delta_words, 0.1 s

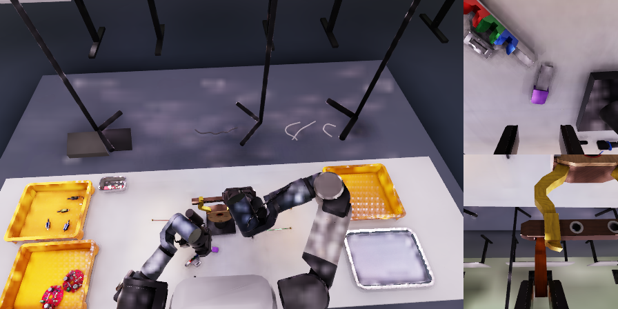R 17 965 497, -7 70 71, -100 0 -9, 11. L -110 1243 368, 32 95 0, 0 0 100, 34. Camera 1317, -1 82 57, 100 1 0

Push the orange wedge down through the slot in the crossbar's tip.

R down 11 near 1 tipaway 0 close 11 L right 0 tipaway 0 close 1
